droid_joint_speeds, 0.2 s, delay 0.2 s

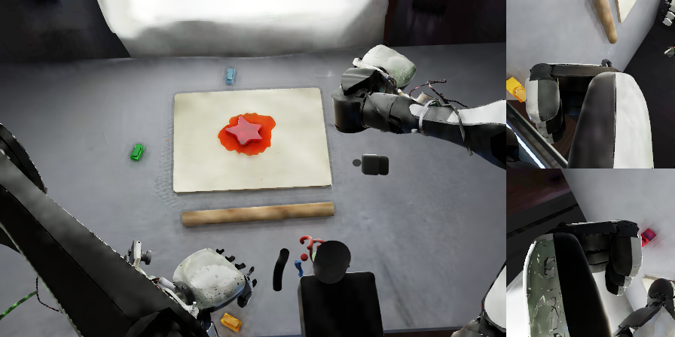R joints -26 -89 81 107 78 -120, 540 -159 50, 56 42 -72, -62 79 -1, 66, tips 41 119 71, 43 28 79, 27 74 5, 42 71 -8, 54 69 -23. L joints 94 -56 20 -7 -68 90, 109 117 50, -24 -20 -95, 82 -56 -8, 59, tips 0 -112 82, -1 -27 83, 20 -69 19, 39 -66 14, 58 -65 9. Camera -102 93 1013, 45 -3 -89, -7 -100 0

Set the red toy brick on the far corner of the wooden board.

[0.08, -0.14, 0.26, 0.19, 0.18, -0.14, 0.23, 0.000, 0.000, 0.000, 0.000, 0.000, 0.000, 0.000, 0.000, 0.000, 0.000, 0.000, 0.000, 0.000, 0.000, 0.000, 0.00, -0.01, -0.01, -0.01, 0.00, 0.02, 0.33, 0.000, 0.000, 0.000, 0.000, 0.000, 0.000, 0.000, 0.000, 0.000, 0.000, 0.000, 0.000, 0.000, 0.000, 0.000]
